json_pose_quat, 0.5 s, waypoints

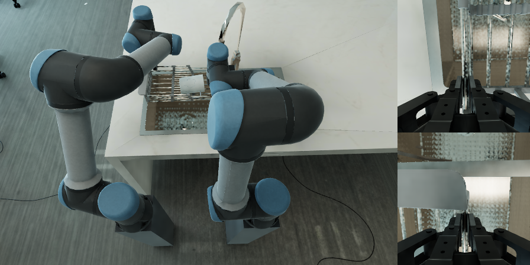R 498 -93 104, 12 0 -99, -99 1 -12, 7. L 688 193 107, 0 0 -100, -100 1 0, 7. Camera -192 -20 989, 49 0 -87, -3 -100 -2
{"right": {"position": [0.498, -0.093, 0.104], "rotation": [0.042, -0.703, 0.709, -0.041], "gripper": 0.007}, "left": {"position": [0.688, 0.193, 0.107], "rotation": [0.000, -0.702, 0.712, 0.003], "gripper": 0.007}}

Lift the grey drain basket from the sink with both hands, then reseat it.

{"right": {"position": [0.499, -0.094, 0.077], "rotation": [0.044, -0.701, 0.710, -0.043], "gripper": 0.000}, "left": {"position": [0.689, 0.192, 0.083], "rotation": [0.001, -0.701, 0.713, 0.000], "gripper": 0.000}}
